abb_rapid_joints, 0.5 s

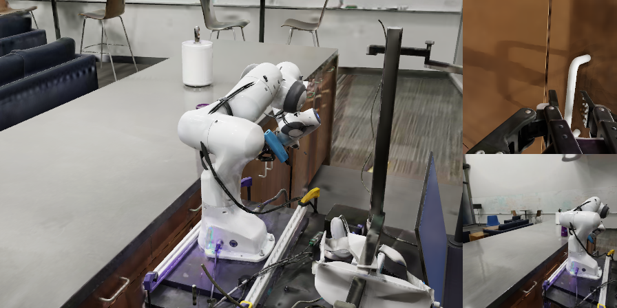R joints -101 68 17 -71 45 122 -35, 712 176 -15, -3 79 -61, -1 61 79, 28. Camera -1197 -534 865, 85 35 -39, 39 -92 0
MoveAbsJ [-101.5,68.5,16.9,-70.8,44.5,121.7,-35.0], vmax, fine, tool0;
g_MoveTo 27.9;

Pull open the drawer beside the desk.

MoveAbsJ [-102.3,68.1,16.8,-71.3,44.9,122.3,-35.5], vmax, fine, tool0;
g_MoveTo 0.3;
